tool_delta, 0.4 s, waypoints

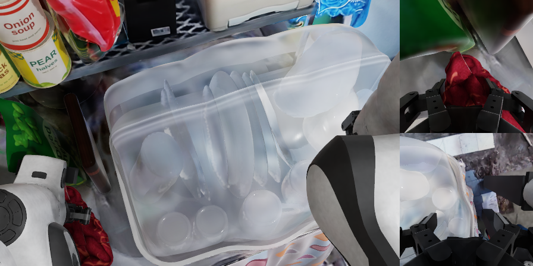R 218 679 218, 1 100 -2, 11 -2 -99, 85. L -256 906 240, -4 96 29, 99 8 -13, 55. Camera 983, 0 92 40, 100 0 0

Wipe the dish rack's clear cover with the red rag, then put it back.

L496501513499498502445
